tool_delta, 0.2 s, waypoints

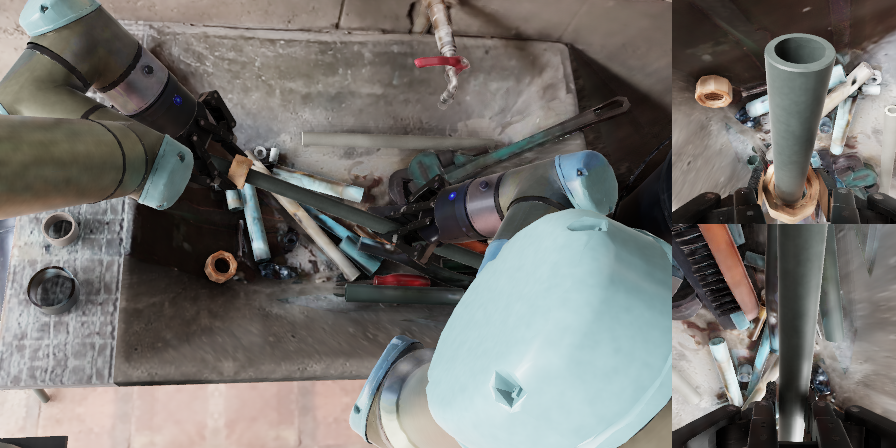R 187 829 350, -50 85 16, -30 0 -96, 23. L -46 806 419, 61 77 -18, 29 -1 96, 45. Camera 989, 11 91 39, 99 -12 0

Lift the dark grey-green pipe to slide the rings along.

R500500500500500500477 L455500546500500500460
